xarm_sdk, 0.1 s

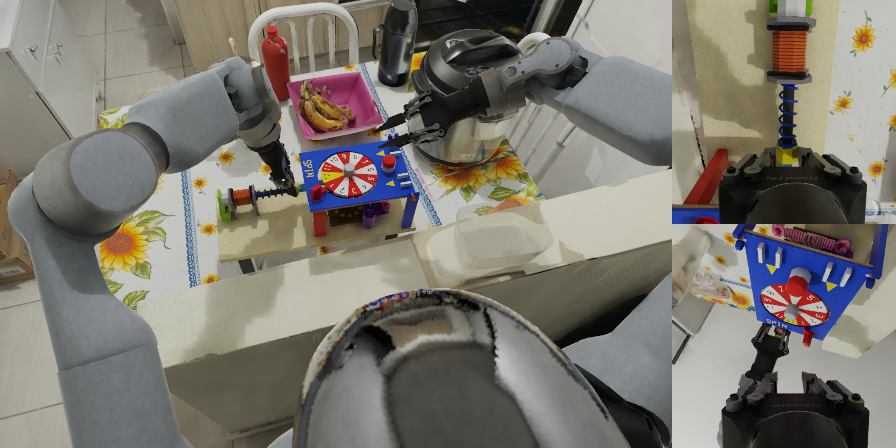R 530 -172 410, 14 88 -46, -95 0 -30, 29. L 595 -4 219, -3 -24 -97, 100 -5 -2, 25. Camera 4 48 1019, 51 -13 -85, -25 -97 0
right.set_servo_cartesian([530.1, -172.3, 409.8, -147.0, 56.5, -61.4])
right.set_gripper_position(240)
left.set_servo_cartesian([595.3, -4.0, 219.3, -179.0, 13.8, 87.2])
left.set_gripper_position(207)

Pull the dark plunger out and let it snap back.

right.set_servo_cartesian([530.3, -172.0, 410.0, -147.2, 56.5, -61.5])
right.set_gripper_position(242)
left.set_servo_cartesian([597.8, 5.1, 219.0, -179.9, 13.5, 87.0])
left.set_gripper_position(0)
